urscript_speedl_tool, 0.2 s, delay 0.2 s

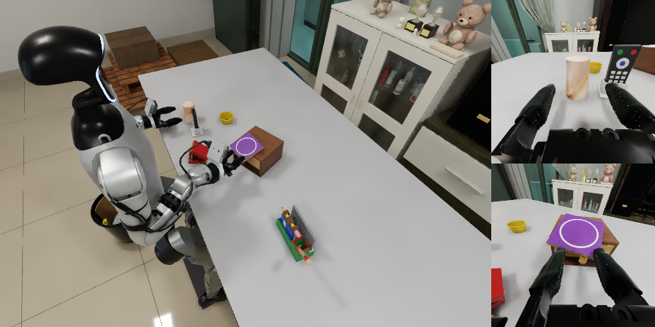R -30 630 602, 64 18 75, 77 -6 -64, 39. L -280 663 865, 89 1 45, 45 0 -89, 71. Camera 719, 0 74 67, 100 0 0

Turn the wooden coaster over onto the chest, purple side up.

speedl(in_tool([0.018, -0.006, 0.055, -0.01, -0.04, 0.07]), a=5) # right
rq_move(124) # right
speedl(in_tool([0.000, 0.000, 0.000, 0.00, 0.00, 0.00]), a=5) # left
rq_move(21) # left
